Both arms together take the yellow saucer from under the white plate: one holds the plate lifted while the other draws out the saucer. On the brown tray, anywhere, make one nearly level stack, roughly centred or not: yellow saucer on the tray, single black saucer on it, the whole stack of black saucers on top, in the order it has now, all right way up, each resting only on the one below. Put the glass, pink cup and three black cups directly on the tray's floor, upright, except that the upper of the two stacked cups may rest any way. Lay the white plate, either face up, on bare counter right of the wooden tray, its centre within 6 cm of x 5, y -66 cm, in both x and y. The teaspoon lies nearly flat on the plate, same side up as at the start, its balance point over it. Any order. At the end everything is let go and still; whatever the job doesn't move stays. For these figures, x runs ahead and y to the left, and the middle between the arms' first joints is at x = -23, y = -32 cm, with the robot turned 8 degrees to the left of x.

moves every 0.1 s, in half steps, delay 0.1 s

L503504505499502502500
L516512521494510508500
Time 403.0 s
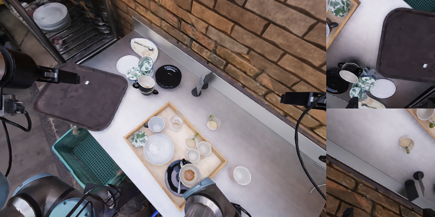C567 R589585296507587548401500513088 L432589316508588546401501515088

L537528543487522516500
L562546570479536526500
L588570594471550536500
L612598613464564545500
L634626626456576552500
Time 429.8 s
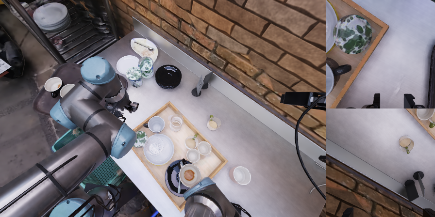C567 R589585296507587548401500513088 L464655316503600507404501527034

L601500327486502489500
L589502325485502490500
L571506342485500493500
L549506375488500496500
L528506417493500497500
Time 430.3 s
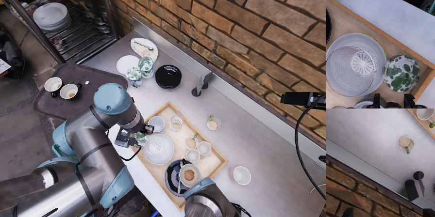C567 R589585296507587548401500513088 L480654291509600500404509527034

L515506450
L506504474
L503504487
L499504494
L500504497
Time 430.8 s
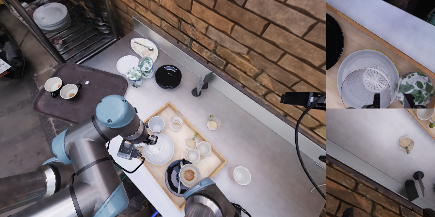C567 R589585296507587548401500513088 L483655283511599498404511527034

L498504499
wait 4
L503518500
L507554498
L508570496
L508562496
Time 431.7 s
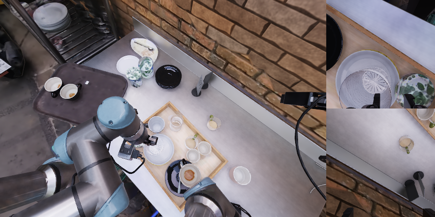C567 R589585296507587548401500513088 L483657283510599497404511527034

L505544497
L503524500
L501512498
L500506500
hold
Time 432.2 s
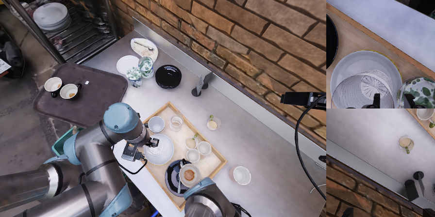C567 R589585296507587548401500513088 L484664283510599497404511527034

hold
hold
hold
L500496500500500500466
L500496500500500500466
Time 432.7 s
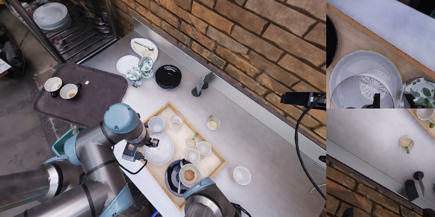C567 R589585296507587548401500513088 L484664283510599497404511527034

L500494500500500500466
L502492501
L502490501500500500481
L502488501
L502470501
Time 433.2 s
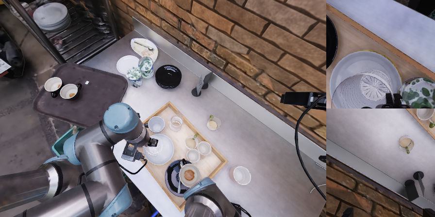C567 R589585296507587548401500513088 L484664283510599497404510527004

L502454501
L499426502
L496404502
L479388506
L463376511
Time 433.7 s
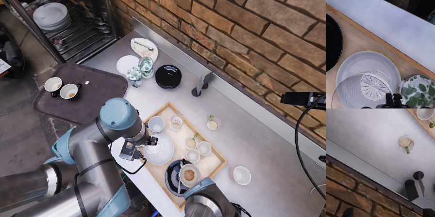C567 R589585296507587548401500513088 L484656283510599497404510527004

L466402511
L474432507
L483460505
L492480501
L497490500
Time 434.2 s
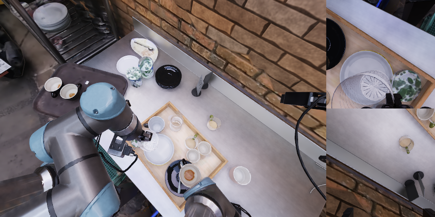C567 R589585296507587548401500513088 L479643284510599497404510527004

L500496500
hold
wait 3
L498500506500498500496
L492498519500488500496
L482496542500476500496
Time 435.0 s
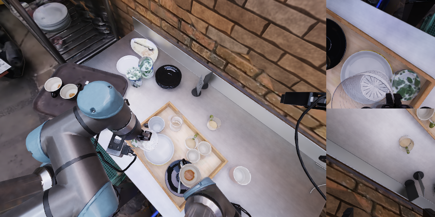C567 R589585296507587548401500513088 L479642284510599497404511527004

L466494570500460500496
L446492598499442502496
L422492625499426502496
L395492649500412503496
L363494667500398503496
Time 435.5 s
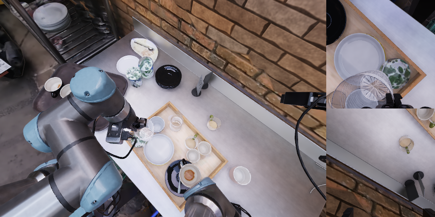C567 R589585296507587548401500513088 L473641295511599499401511504004

L328498678500388503496
L292502682500380500496
L327504638500406500496
L299508631500402500496
L271512621500398500496
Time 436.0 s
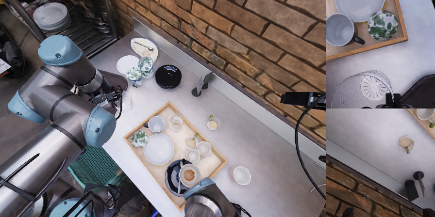C567 R589585296507587548401500513088 L449640321509600505413510451004

L311512591500418500496
L274516585500408500496
L243522573500402500496
L290520554500422500496
L258524541500414500496
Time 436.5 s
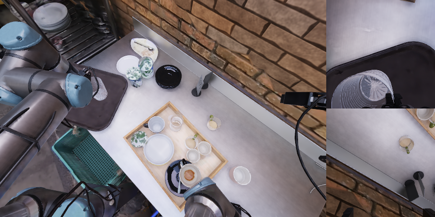C567 R589585296507587548401500513088 L417642336506599508446510417004

L241530522500410500496
L291524511499428502496
L272528496499424502496
L267532479500424500496
L262534467500424500496
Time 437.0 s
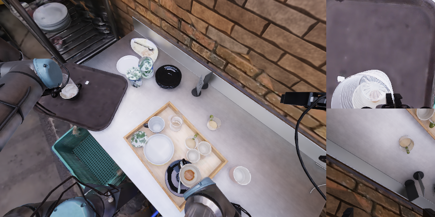C567 R589585296507587548401500513088 L383646339502599510485510402004

L272534458500428500496
L306530454500438500496
L355524460500454500496
L405516472500470500496
L445510482500482500496
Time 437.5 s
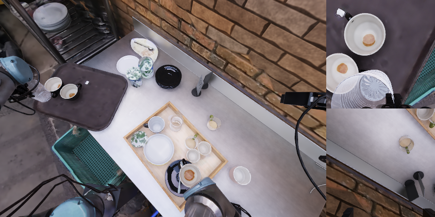C567 R589585296507587548401500513088 L352650334499599510519510402004

L472506490500490500496
L485502496
L493502497
L496502499
hold
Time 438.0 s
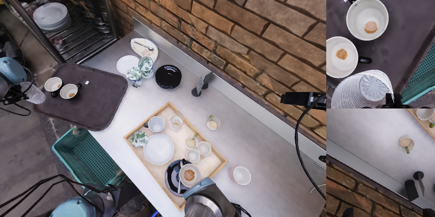C567 R589585296507587548401500513088 L347651333498599510524510404004

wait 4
R501508498499502502500
R506532492495512506500
R511566483490524512500
R517610470484540520500
R518650455479554526500
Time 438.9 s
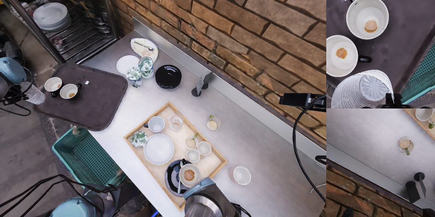C567 R590588295507588546402498518088 L347651332498599510525510404004

R518688440472568531500
R513718423468582533500
R507738408465592534500
R496750394461598533500
R494692415470576525500
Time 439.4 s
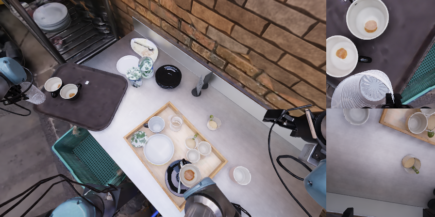C567 R592617286506595531416488552088 L347651333498599510525510404004

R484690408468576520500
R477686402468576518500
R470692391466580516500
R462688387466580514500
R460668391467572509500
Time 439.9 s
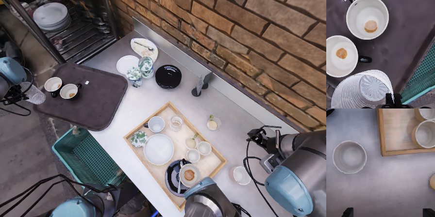C567 R589647272503599512446492584088 L347651333498599510525510404004

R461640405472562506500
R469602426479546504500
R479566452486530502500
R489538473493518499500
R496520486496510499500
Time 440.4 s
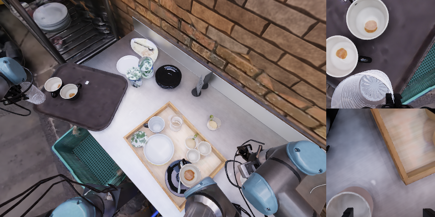C567 R584666259501600498473502596088 L347651333498599510525510404004

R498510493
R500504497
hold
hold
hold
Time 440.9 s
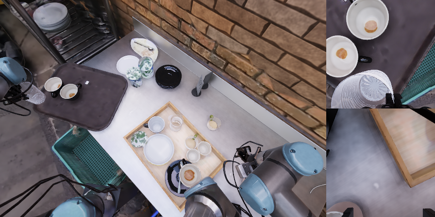C567 R584668258501600497476504597088 L347651333498599510525510404004

hold
R518500491
R555500470
R591500445
R600498437
R581498447
R553498463
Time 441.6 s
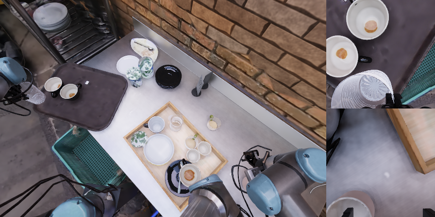C567 R592668253501600496475504597088 L347651333498599510525510404004

R529500477
R514500489
R508500493
R505498497
R504498498
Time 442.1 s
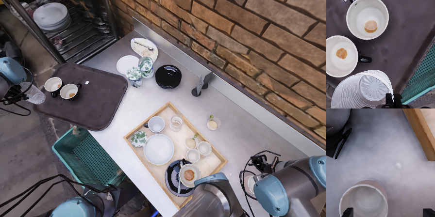C567 R597668249501600496475504597088 L347651333498599510525510404004

hold
hold
hold
hold
R499512502500498500460 L500510500
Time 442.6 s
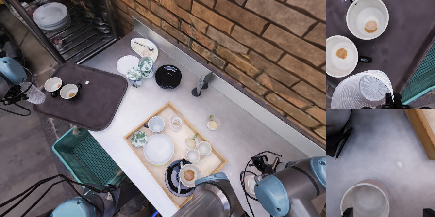C567 R597668249501600496476504597088 L347651333498599510525510404004

R499524502500498500460 L500522500
R499536502500498500460 L500532500
R497544500 L499540502499500502496
R497544500502500501460 L499542502
R497544500502500501471 L499542502
